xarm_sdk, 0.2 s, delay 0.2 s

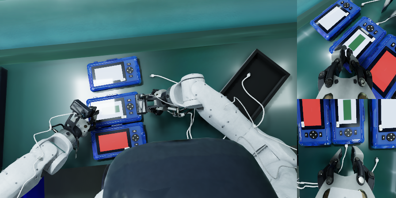R 332 8 55, -1 64 -76, 100 3 1, 28. L 325 207 51, 62 -54 -57, -66 -75 -1, 0. Camera 190 13 1036, 17 -2 -99, -10 -100 0
right.set_servo_cartesian([332.3, 8.0, 54.7, 179.3, -40.1, 92.0])
right.set_gripper_position(198)
left.set_servo_cartesian([325.2, 207.5, 50.9, -179.5, -55.0, -42.0])
left.set_gripper_position(0)

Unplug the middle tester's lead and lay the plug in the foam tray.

right.set_servo_cartesian([331.8, 17.1, 19.3, 180.0, -40.2, 93.2])
right.set_gripper_position(183)
left.set_servo_cartesian([325.1, 207.5, 42.3, -179.5, -55.0, -42.0])
